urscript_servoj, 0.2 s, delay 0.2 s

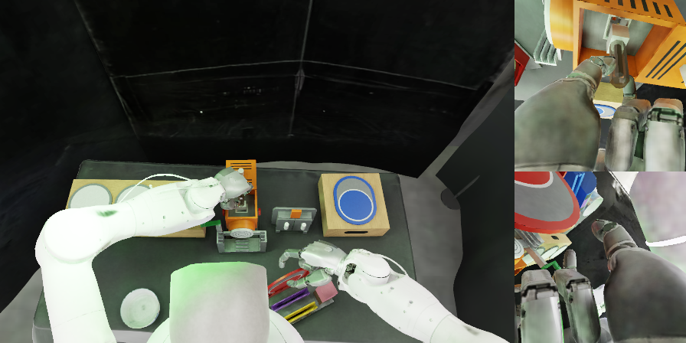R joints 142 -82 -77 122 -77 -5 24, 284 -138 208, -27 67 -69, -92 -39 -1, 38, tips -50 -71 199, -47 -118 199, -26 -78 97, -6 -80 91, 13 -87 80. L joints 107 -25 -35 87 -86 -2 -13, 521 2 172, 15 -8 -99, 86 -47 17, 18, tips -43 82 193, -43 110 193, -25 78 97, -4 81 92, 15 85 82. Camera 48 -43 1220, 48 0 -88, 4 -100 2
servoj([2.4766, -1.4265, -1.3508, 2.1332, -1.3460, -0.0859, 0.4141]) # right
rq_move(154) # right
set_thumb([-0.050, -0.071, 0.199]) # right
set_index([-0.047, -0.118, 0.199]) # right
set_middle([-0.026, -0.078, 0.097]) # right
set_ring([-0.006, -0.080, 0.091]) # right
set_little([0.013, -0.087, 0.080]) # right
servoj([1.8703, -0.4385, -0.6118, 1.5198, -1.4927, -0.0312, -0.2190]) # left
rq_move(206) # left
set_thumb([-0.043, 0.082, 0.193]) # left
set_index([-0.043, 0.110, 0.193]) # left
set_middle([-0.025, 0.078, 0.097]) # left
set_ring([-0.004, 0.081, 0.092]) # left
set_little([0.015, 0.085, 0.082]) # left

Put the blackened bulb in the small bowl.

rq_move(148) # right
set_thumb([-0.050, -0.072, 0.199]) # right
servoj([1.9170, -0.4589, -0.5961, 1.5511, -1.4717, 0.0047, -0.2132]) # left
rq_move(255) # left
